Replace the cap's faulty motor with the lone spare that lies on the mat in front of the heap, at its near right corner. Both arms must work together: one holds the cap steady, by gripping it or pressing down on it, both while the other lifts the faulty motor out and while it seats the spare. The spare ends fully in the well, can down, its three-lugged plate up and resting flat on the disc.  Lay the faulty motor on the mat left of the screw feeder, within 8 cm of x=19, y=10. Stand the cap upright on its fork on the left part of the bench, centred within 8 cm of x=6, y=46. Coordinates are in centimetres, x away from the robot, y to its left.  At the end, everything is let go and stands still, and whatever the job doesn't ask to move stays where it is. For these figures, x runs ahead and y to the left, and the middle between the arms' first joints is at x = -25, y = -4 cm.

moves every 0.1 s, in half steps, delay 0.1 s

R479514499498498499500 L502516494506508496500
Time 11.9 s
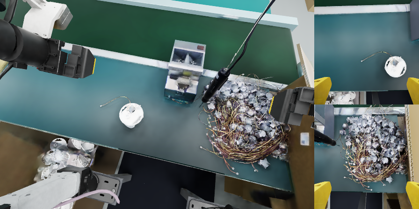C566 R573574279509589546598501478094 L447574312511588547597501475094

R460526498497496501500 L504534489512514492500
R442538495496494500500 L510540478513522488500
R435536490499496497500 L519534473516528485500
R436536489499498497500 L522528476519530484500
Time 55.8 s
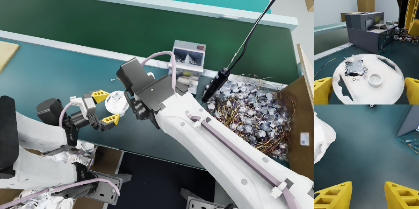C566 R492619300492593535597499525040 L457626309585507553552504415086

R494440515518506509500 L419496557489464494500
R494440515516506508500 L411494560493462497500
R494446515514504508500 L407498554493464495500
R497464507509502504500 L402496550495466496500
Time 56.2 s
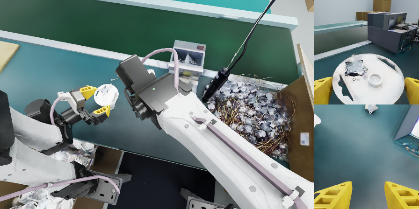C566 R491613302490591541597500523040 L445626316575507566566501425086

R500488500 L401498546495466496500
L429496535496476499500
R497504497 L427498530498478499500
R496504499 L415498528500476500500
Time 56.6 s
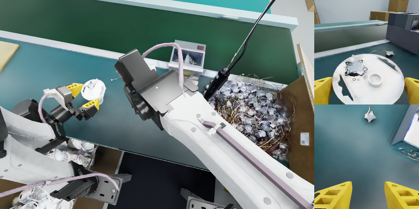C566 R492611303490590543598500522040 L434626320566508575575498434086

R498504499 L399498530500474500500
L425498523500480500500
L426498521499482502500
L416500517500480500500
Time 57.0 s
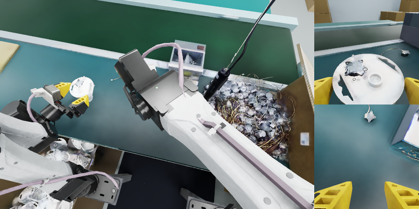C566 R492611303490590543598500522040 L423627323558508581581497442086

L399500519503478503500
L423500516503484503500
L426498515501484503500
L420498513501484503500
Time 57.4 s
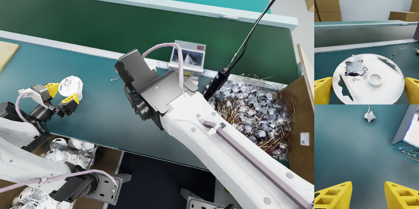C566 R492611303490590543598500522040 L411628325550508586587496450086

L411500513501482503500
L422500513503484503500
L440508511503488503500
L452516509501490503500
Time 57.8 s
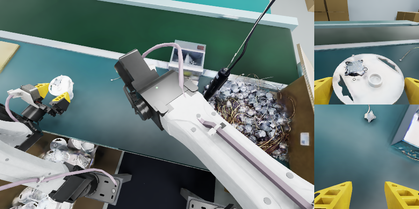C566 R492611303490590543598500522040 L401629326544507590590498456086

L458518510500492500500
L460514509501492503500
L463510507501492503500
L467506507501494503500
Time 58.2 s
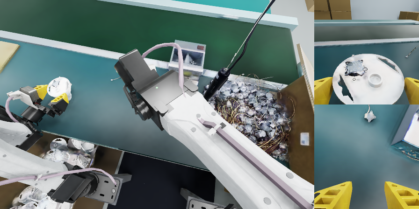C566 R492611303490590543598500522040 L398632326542508590591496458086

L471508508503494503500
L474510507502494505500
L477516504
L477510504
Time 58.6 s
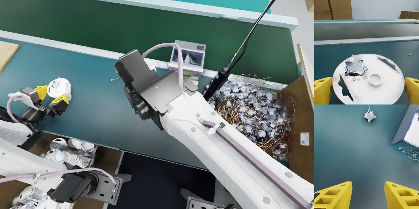C566 R492611303491590542598500522040 L397634326542507591591497458086

L478504507
L478502507
L478502507501494503500
L476502506
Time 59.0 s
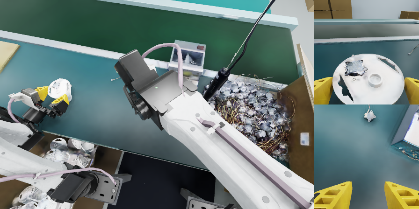C566 R492611303491590542598500522040 L397635326542507591591497458086

L476502506
L479502505499494502500
L484502503
L490502503
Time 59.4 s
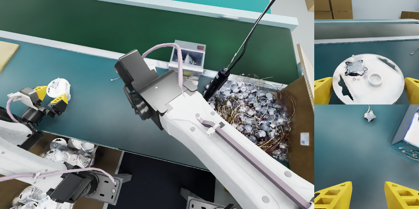C566 R492611303491590542598500522040 L395635327541507591591497459086

L493500502
L493500502
hold
hold
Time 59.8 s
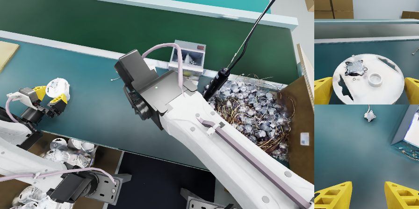C566 R492611303491590542598500522040 L394635327541507591591497460086

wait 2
L502498501
L504496500
L504498501501498503514
L504498500501498503509
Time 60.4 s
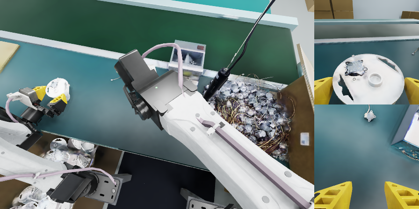C566 R492611303491590542598500522040 L394635327541508591591497460087

L504498500500500500506
L510498497
L511498498
L511498498
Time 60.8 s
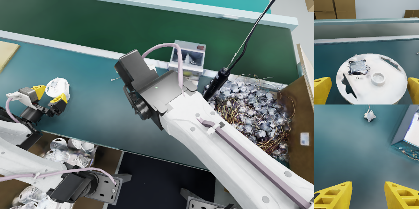C566 R492611303491590542598500522040 L393635327538508592592499462093

L504488478
L496478460496504499500
L491440452490504509500
L490394458493510529500
L480362480505516560500
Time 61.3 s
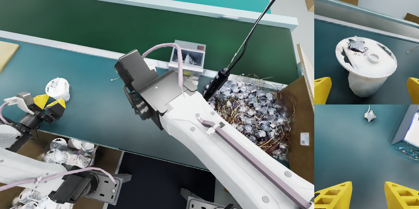C566 R492611303491590542598500522040 L395635318540520589588466468093

L466366494511516577500
L474418501514512565500
L481458504514508548500
L490480505512504526500
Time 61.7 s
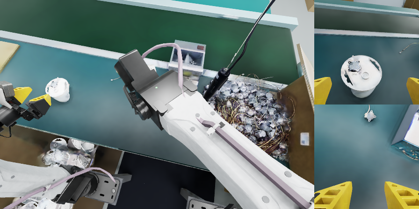C566 R492611303491590542598500522040 L392620317540529587592489462093

L494482504508504514500
L497478503508502507500
L497478503508502507500
L494478504507502505500
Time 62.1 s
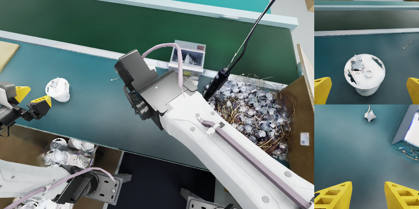C566 R492611303491590542598500522040 L391620317539531587592495461093

L496480505507502505500
L499482504506502502500
L502490501
L502492501
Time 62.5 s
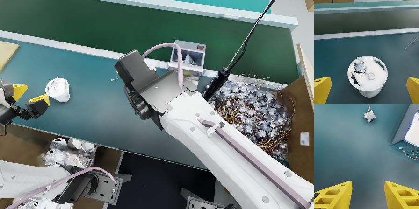C566 R492611303491590542598500522040 L390618318538530587592499460093

L502496501
hold
hold
hold
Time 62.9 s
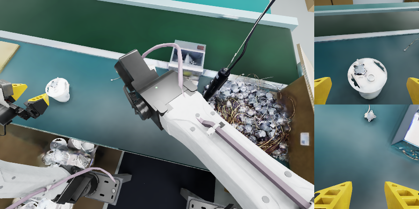C566 R492611303491590542598500522040 L390618318539529588592499460093

hold
hold
hold
hold
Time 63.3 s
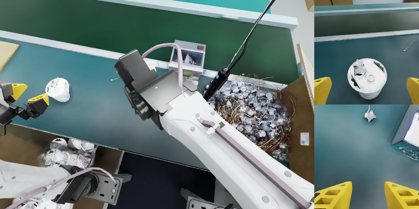C566 R492611303491590542598500522040 L390618318539529588592498460093

hold
hold
hold
hold
